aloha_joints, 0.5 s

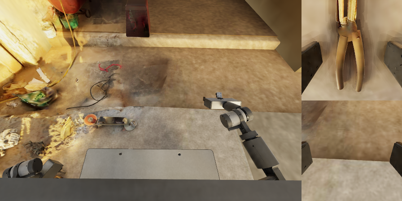R joints 111 -91 73 76 -10 -52 -158, 614 -388 223, 72 0 -70, 0 -100 0, 86. L joints -62 -95 70 -98 -5 71 -41, 187 537 16, 0 1 -100, 89 -46 0, 67. Torso joints 61. Base. Camera 150 -2 895, 56 0 -83, 1 -100 0
[-1.088, -1.654, 1.225, -1.718, -0.090, 1.232, -0.716, 0.78, 1.935, -1.588, 1.270, 1.323, -0.183, -0.916, -2.762, 1.00, 0.061, 0.000, 0.000, 0.000]

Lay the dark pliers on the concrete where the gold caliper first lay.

[-1.088, -1.654, 1.225, -1.718, -0.089, 1.233, -0.721, 0.00, 1.935, -1.588, 1.270, 1.323, -0.183, -0.916, -2.762, 1.00, 0.061, 0.000, 0.000, 0.000]
